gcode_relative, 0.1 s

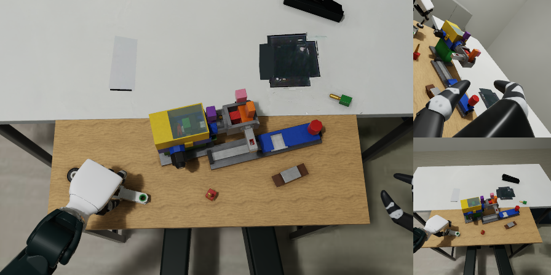R 335 -297 230, 56 83 -4, 67 -42 61, 30, tips 8 71 188, 24 121 186, 7 87 132, -14 98 127, -34 112 121. L 342 234 69, 8 -27 -96, 97 -20 14, 35, tips 10 99 185, 0 139 196, 15 94 146, 37 102 140, 57 114 131. Camera 180 39 1017, 29 0 -96, 1 -100 0

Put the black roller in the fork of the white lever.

T1 G91 G1 X0.0 Y0.0 Z0.0 A0.0 B0.0 C0.0 S35.7
T2 G91 G1 X-0.6 Y0.3 Z-2.6 A0.3 B0.1 C-0.2 S41.0
